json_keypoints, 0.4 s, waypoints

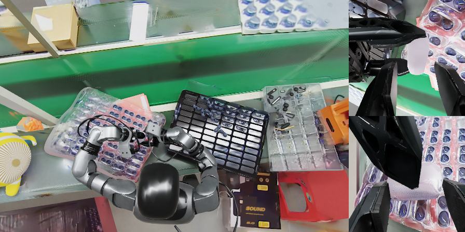R 243 115 167, 0 89 -46, 97 -12 -23, 53. L 243 130 192, 13 -44 -89, 1 90 -45, 40. Camera 42 -28 1139, 30 1 -95, 3 -100 0
{"right": {"points": [243.2, 8.6, 222.0, 208.2, 119.7, 175.5, 278.3, 111.1, 158.9]}, "left": {"points": [227.6, 183.1, 298.5, 243.8, 156.7, 178.7, 243.1, 103.1, 205.5]}}

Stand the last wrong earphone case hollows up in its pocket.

{"right": {"points": [240.5, 9.9, 226.2, 210.4, 115.7, 169.2, 272.0, 117.4, 173.2]}, "left": {"points": [207.1, 202.1, 343.6, 220.5, 175.8, 223.4, 220.0, 122.1, 250.1]}}
